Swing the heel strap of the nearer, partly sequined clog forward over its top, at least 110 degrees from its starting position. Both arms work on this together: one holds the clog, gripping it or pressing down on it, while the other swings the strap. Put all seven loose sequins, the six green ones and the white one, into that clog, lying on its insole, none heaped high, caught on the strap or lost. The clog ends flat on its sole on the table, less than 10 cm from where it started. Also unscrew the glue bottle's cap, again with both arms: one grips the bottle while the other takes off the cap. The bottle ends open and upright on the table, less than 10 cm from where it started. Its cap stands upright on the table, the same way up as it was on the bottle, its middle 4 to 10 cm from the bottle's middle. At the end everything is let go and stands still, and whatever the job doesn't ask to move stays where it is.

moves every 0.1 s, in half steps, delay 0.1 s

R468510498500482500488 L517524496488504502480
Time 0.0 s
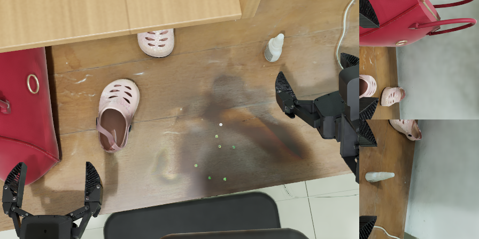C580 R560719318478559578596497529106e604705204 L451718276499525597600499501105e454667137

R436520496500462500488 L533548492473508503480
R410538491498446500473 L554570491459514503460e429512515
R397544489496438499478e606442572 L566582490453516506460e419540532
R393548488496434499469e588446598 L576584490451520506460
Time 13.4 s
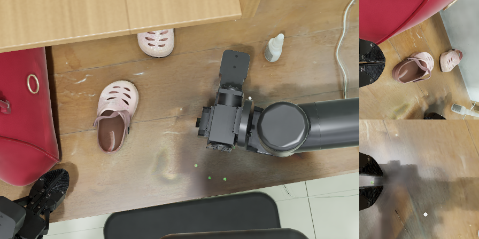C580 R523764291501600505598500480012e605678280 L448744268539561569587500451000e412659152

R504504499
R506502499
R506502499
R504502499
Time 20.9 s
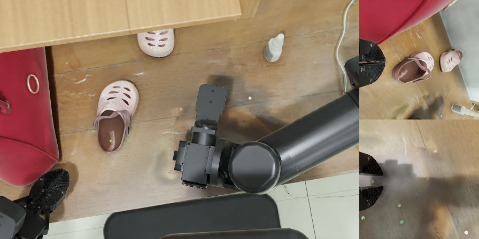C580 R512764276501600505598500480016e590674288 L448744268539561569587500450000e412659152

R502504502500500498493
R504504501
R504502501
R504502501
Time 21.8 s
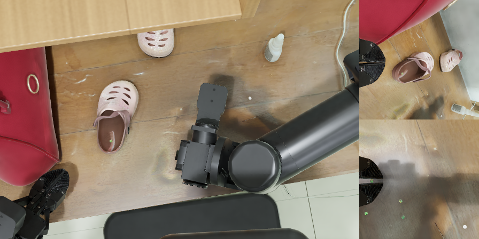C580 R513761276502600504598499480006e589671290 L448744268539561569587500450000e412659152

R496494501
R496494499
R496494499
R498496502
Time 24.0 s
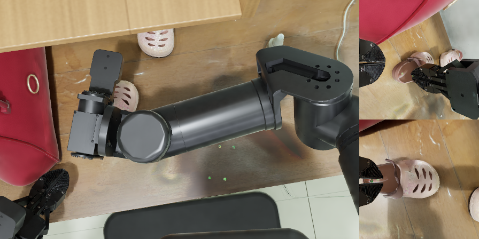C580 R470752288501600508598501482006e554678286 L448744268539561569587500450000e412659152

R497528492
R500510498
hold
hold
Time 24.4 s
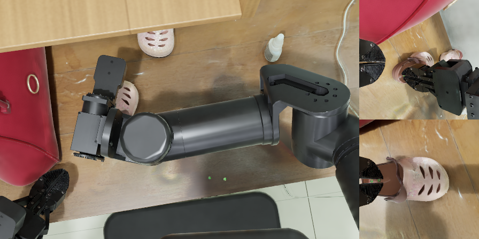C580 R469757287499600505598502480006e555685281 L448744268539561569587500450000e412659152

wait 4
R500500498500500500508
R500500498500500500508
R500500498500500500506
hold
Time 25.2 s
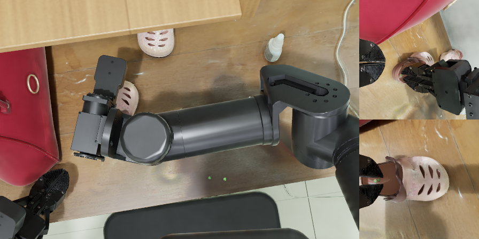C580 R469757287499600505598502480011e555685281 L448744268539561569587500450000e412659152

hold
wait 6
R508482497
R517462492
R549466480e544464536
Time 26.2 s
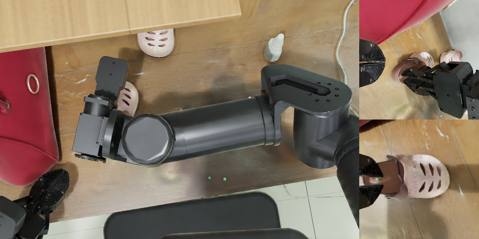C580 R471755285499600504598501480012e557685282 L448744268539561569587500450000e412659152

R582480470e570470535
R606502459
R603508453500496498500
R604512447
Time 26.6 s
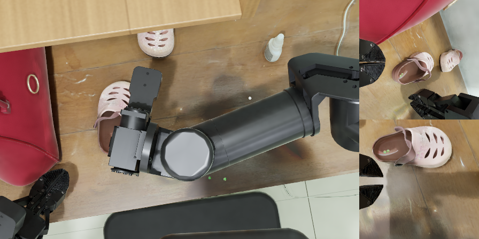C580 R487752280499600505598502480012e570680287 L448744268539561569587500450000e412659152

R604514447500498498500e576486504
R606516447499500496505e574478503
R607514453501498496505
R588514461500498498505
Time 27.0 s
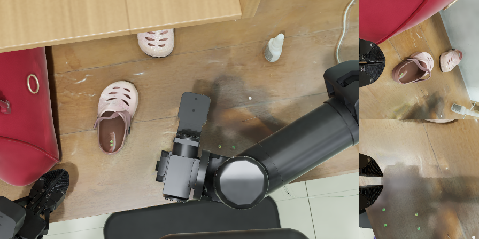C580 R507755270500600505598501480014e585679287 L448744268539561569587500450000e412659152

R571512465
R537506481e518482504
R513502492e498484512
R498496504
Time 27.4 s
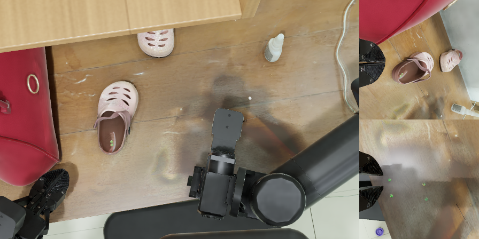C580 R519757264501600505598499480017e595677285 L448744268539561569587500450000e412659152

hold
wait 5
R503512510
R503524523
R510532532
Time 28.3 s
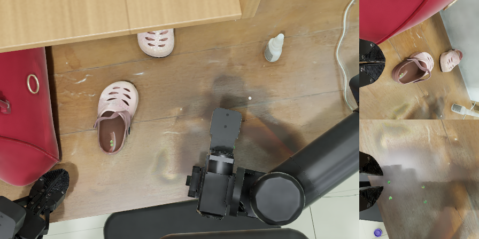C580 R518758265501600505598500482017e594676286 L448744268539561569587500450000e412659152

R508530531e496478514
R508522519e488474519
R504512515
R503510504
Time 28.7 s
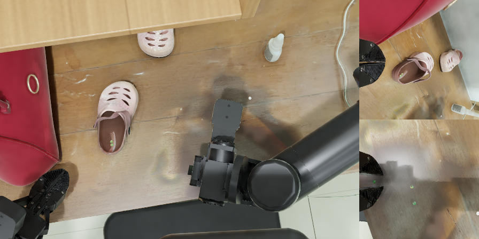C580 R519763269501600505598500481017e594673288 L448744268539561569587500450000e412659152

R502510502
R502506500500502498489e489492509
R502504498500502500489e489490509
R504504499500500500493
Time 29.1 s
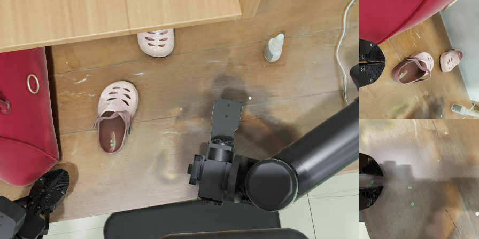C580 R519764270501600506598500480011e593672289 L448744268539561569587500450000e412659152

R506504499
R504504499
R504504499
R504504501
R504486501
R504466501
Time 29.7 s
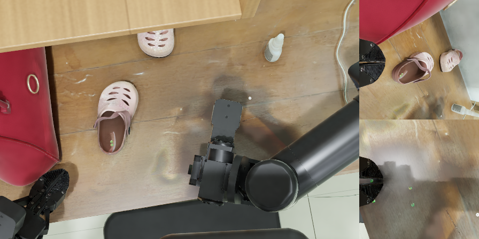C580 R519764270501600505598500480006e592671289 L448744268539561569587500450000e412659152

R498470502
R494486503
R498496502
R498496502
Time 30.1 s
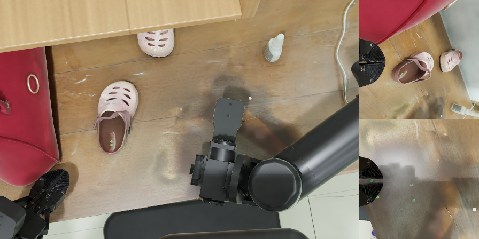C580 R520760269501600505598500480006e593670290 L448744268539561569587500450000e412659152

R496496501
R496496503
R498498502
R498498502
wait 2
R472492511
R445486519499500504500
R415480531501500508500
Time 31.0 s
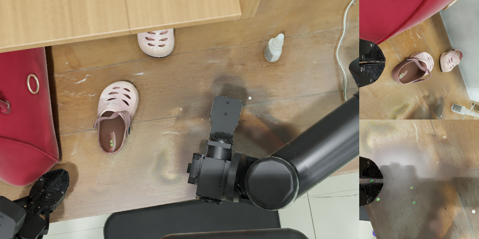C580 R517759270501600505598500480006e591669291 L448744268539561569587500450000e412659152

R409478537499500508500e439488516
R402476538499500508500e435486516
R402472544501500508500
R402474540501500508500
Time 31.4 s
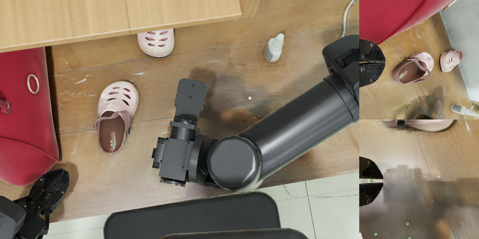C580 R499755277496600504598505480006e580668293 L448744268539561569587500450000e412659152

R402476538501500510500
R400482538501500508500
R402488538499502506500
R415504533499502506500
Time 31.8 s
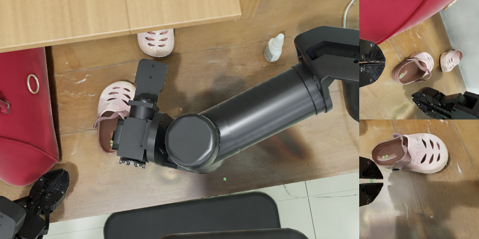C580 R480750284491599504598510481006e568668293 L448744268539561569587500450000e412659152

R430518529
R462536513e470534480
R479544503e487540478
R497534496496502501508
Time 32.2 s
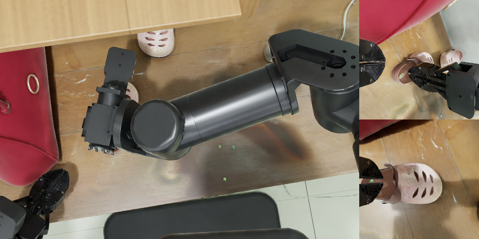C580 R468754289488599504597513481006e559670291 L448744268539561569587500450000e412659152

R499512496498500502508
R500502500500500500506
hold
hold
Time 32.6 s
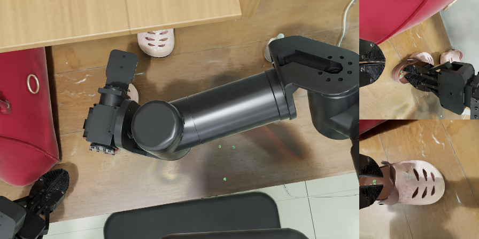C580 R468757289488599503597513480012e559673290 L448744268539561569587500450000e412659152

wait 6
R502480498
R502458498
R524446499
R549450498
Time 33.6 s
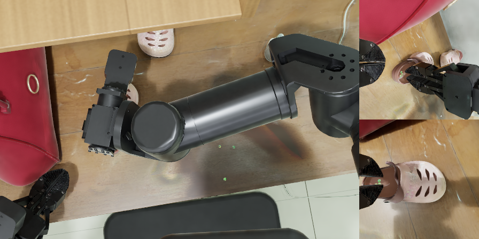C580 R469752288488599503597512480012e561672291 L448744268539561569587500450000e412659152

R584476493
R599494486
R611512484501500494500
R609518484501500490500
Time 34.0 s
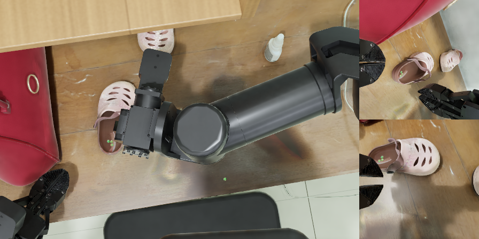C580 R486749286489599504597512480012e575670293 L448744268539561569587500450000e412659152

R609520482501498490500
R611522484501500490500
R609522484502500488505e569474493
R607522483500500488505e566472492
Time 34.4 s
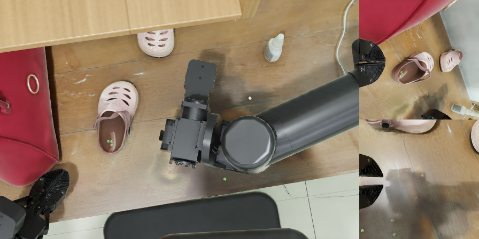C580 R507753283496600505598505480013e591668291 L448744268539561569587500450000e412659152

R590516489501500492505
R574514491501500494500
R537506493
R512500498
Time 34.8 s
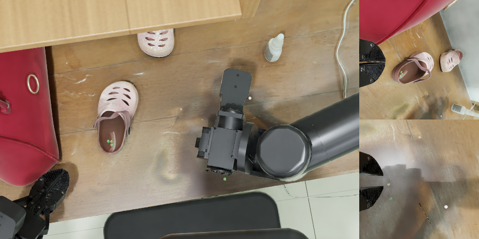C580 R523757281501600505598500480017e601665289 L448744268539561569587500450000e412659152

hold
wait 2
R500510512
R503522523
R510530530
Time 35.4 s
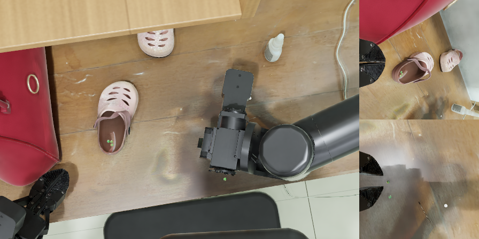C580 R524758282501600505598500481017e602664289 L448744268539561569587500450000e412659152

R511532528
R508524515
R505514505
R502510498
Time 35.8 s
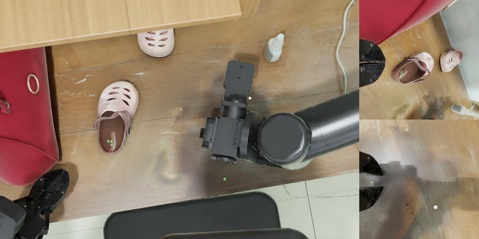C580 R525763286501600506598500480017e602665289 L448744268539561569587500450000e412659152

R502510498e491494505
R500506498500500500489e491494507
R500504500500500500489
R502504498500500498493
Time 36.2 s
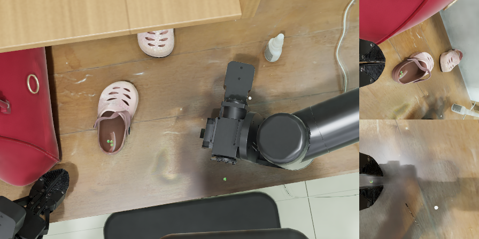C580 R525764286501600505598500480011e601664289 L448744268539561569587500450000e412659152

R502504498
R504504499
R504504499
R504504499
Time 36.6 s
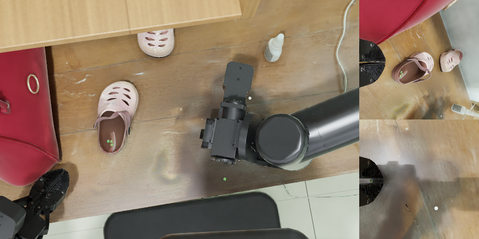C580 R525764286501600506598500481006e601664289 L448744268539561569587500450000e412659152

R502484498
R502466498
R498470502
R495486505
hold
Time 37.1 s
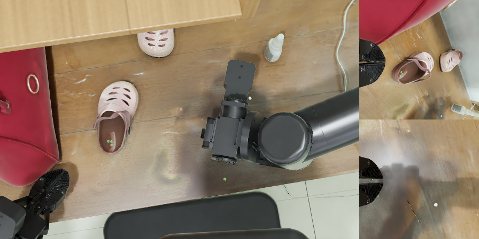C580 R525760286502600505598499481006e601662290 L448744268539561569587500450000e412659152

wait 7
R476490501500500502500
R451480504499500504500
R423472506499500506500
R412470509499500506500
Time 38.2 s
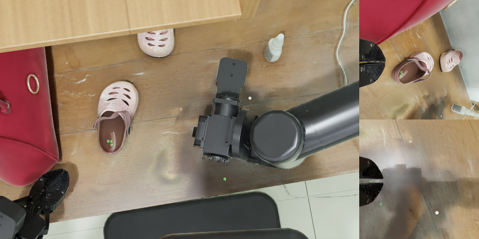C580 R519757286500600505598501480006e597662291 L448744268539561569587500450000e412659152

R406468508501498508500
R408468508499500508500
R408468506499500508500
R406468510499500508500
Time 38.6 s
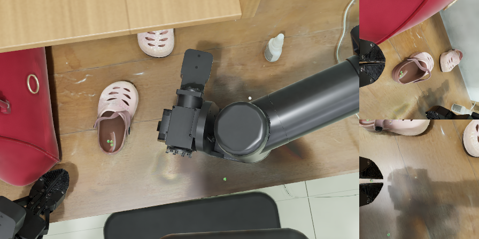C580 R502750288496600504598505480006e585663294 L448744268539561569587500450000e412659152

R406472506499500506500
R406474508499500506500
R404480506499500506500
R404488508499500506500
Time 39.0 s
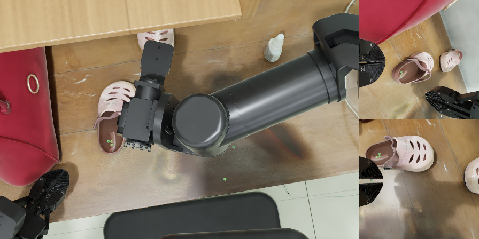C580 R483745289491600504598509480006e571664295 L448744268539561569587500450000e412659152

R421508504499500506500e442526484
R437524504e454534480
R468542500
R482546498
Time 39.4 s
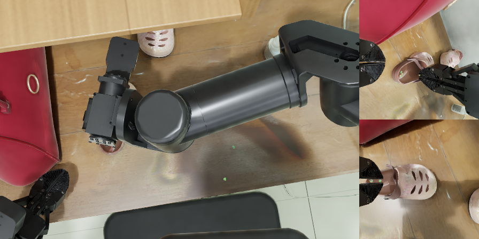C580 R469746291488599504597512480006e561667293 L448744268539561569587500450000e412659152

R496548499
R501548496
R501530496500500500508
R501514496500500500508e503516492
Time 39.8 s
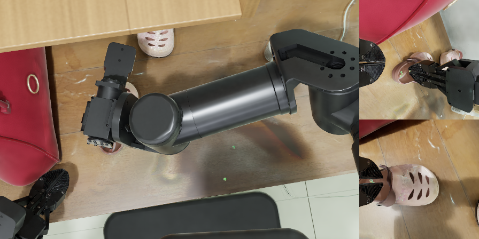C580 R468754291488599503597512480006e558671291 L448744268539561569587500450000e412659152

R498502498500500502506e503510494
R499504496
R500502500
hold
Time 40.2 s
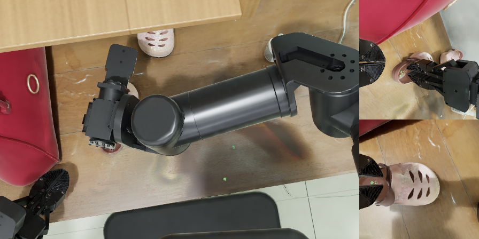C580 R468755291487599503597513480012e559672290 L448744268539561569587500450000e412659152

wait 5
R504480497
R511458495
R545460482
R577474469
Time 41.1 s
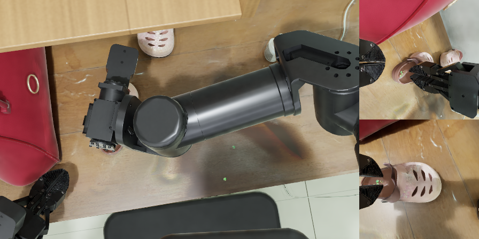C580 R470751289487599503597513480012e562671291 L448744268539561569587500450000e412659152

R601496454501498496500
R605506451501498494500
R608514447499498492500
R610518448499498490500
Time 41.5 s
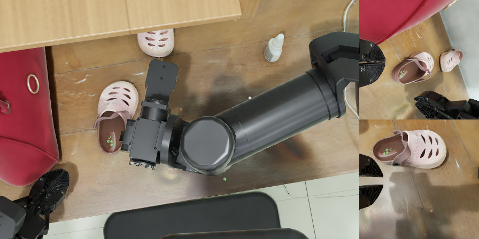C580 R488750282489599504597511480012e576671292 L448744268539561569587500450000e412659152

R608520447499500490500
R608520445499500490500e553480499
R610520446499498490505e548476500
R609516451502498488505
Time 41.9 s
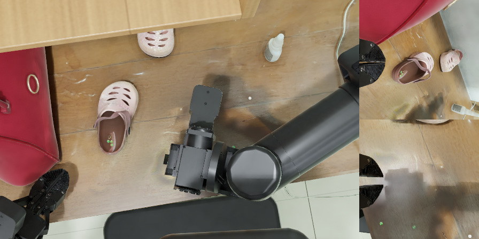C580 R509754272496600504598505480013e588670291 L448744268539561569587500450000e412659152

R594516460501500490505
R576512461499500492500
R543506479
R517502492e501488504
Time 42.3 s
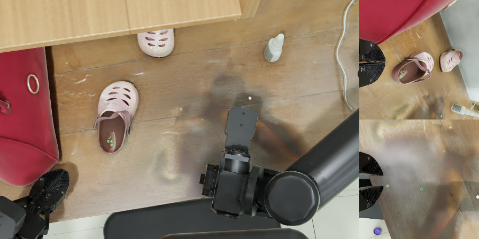C580 R525756264501600505598500480017e596667290 L448744268539561569587500450000e412659152

Re497488506
hold
hold
hold
